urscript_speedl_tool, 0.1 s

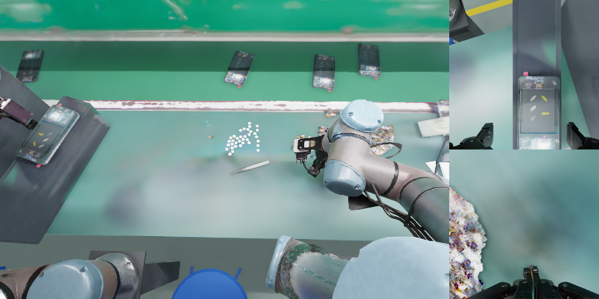R 281 730 264, 0 100 -1, -65 0 -76, 3. L -503 490 300, 0 100 0, -94 0 33, 88. Camera 754, -1 91 41, 100 1 0

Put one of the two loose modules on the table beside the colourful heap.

speedl(in_tool([-0.007, -0.002, 0.000, 0.00, 0.00, 0.00]), a=5) # right
rq_move(254) # right
speedl(in_tool([0.000, 0.000, 0.000, 0.00, 0.00, 0.00]), a=5) # left
rq_move(0) # left
